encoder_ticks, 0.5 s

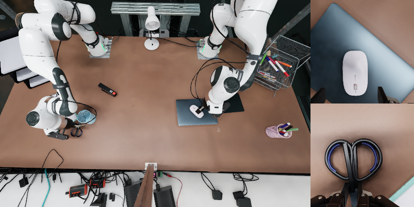R joints 4 50 -8 -82 8 130 4, 710 -554 15, -3 0 -100, -19 -98 0, 19. L joints -18 22 2 -113 -2 135 -58, 585 350 126, 0 0 -100, 68 -73 0, 81. Camera 832 30 931, -32 0 -95, -1 100 0
2094,2614,1952,1110,2143,3525,2089,19,1849,2295,2068,761,2025,3587,1383,81

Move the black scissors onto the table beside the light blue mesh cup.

2091,2621,1953,1121,2146,3538,2086,0,1849,2295,2068,761,2025,3587,1383,82
